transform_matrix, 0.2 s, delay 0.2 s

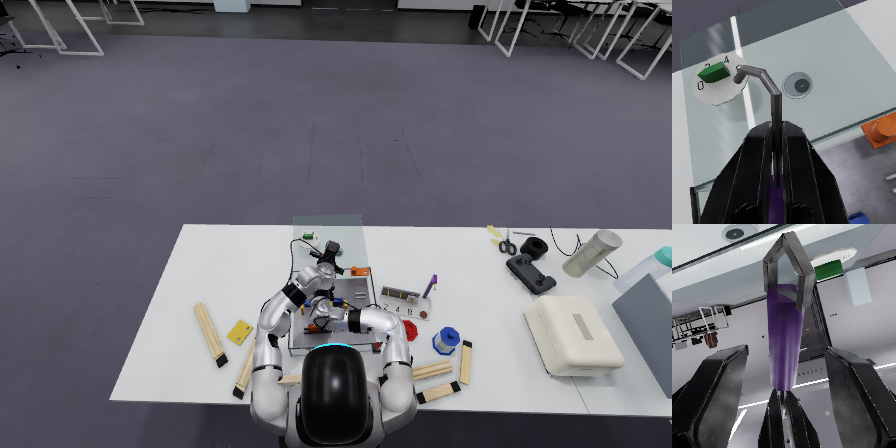R 405 27 164, 92 -2 -39, 15 94 30, 39. L 455 4 206, 81 -11 -57, -28 -94 -21, 4. Camera -108 13 1027, 65 -3 -76, -3 -100 2
right matrix: -0.360 0.148 0.921 0.405 0.329 0.944 -0.023 0.027 -0.873 0.295 -0.389 0.164; gripper: 0.039
left matrix: 0.515 -0.276 0.812 0.455 -0.330 -0.938 -0.109 0.004 0.791 -0.211 -0.574 0.206; gripper: 0.004

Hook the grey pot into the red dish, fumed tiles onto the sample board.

right matrix: -0.371 0.151 0.916 0.415 0.332 0.943 -0.021 0.026 -0.867 0.296 -0.400 0.157; gripper: 0.038
left matrix: 0.517 -0.276 0.811 0.455 -0.329 -0.938 -0.109 0.004 0.790 -0.211 -0.575 0.206; gripper: 0.000
